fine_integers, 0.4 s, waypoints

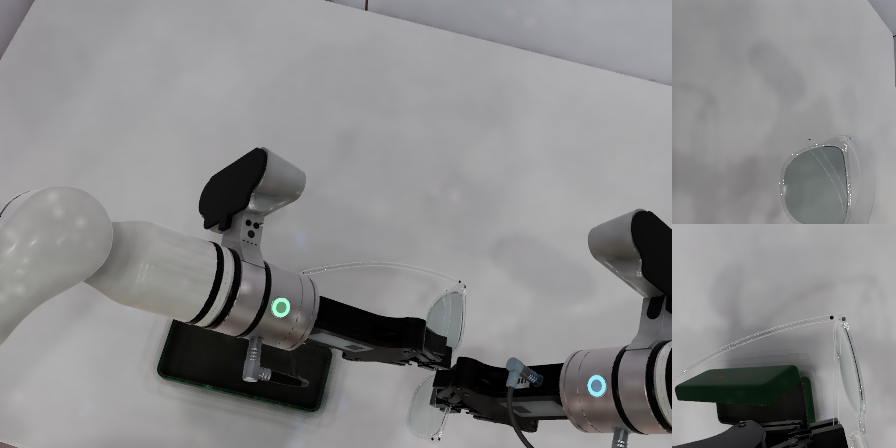R 262 -37 114, 1 61 -79, -11 -79 -61, 4. L 291 -23 127, 9 -80 -60, -1 -60 80, 6. Camera 100 21 785, 40 8 -91, 20 -98 0
26233,-3656,11419,-24829,1479,300,438,29092,-2301,12740,22124,413,987,613

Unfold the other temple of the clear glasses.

26561,-3240,11755,-24691,2807,784,0,29158,-320,13873,22082,956,1601,204
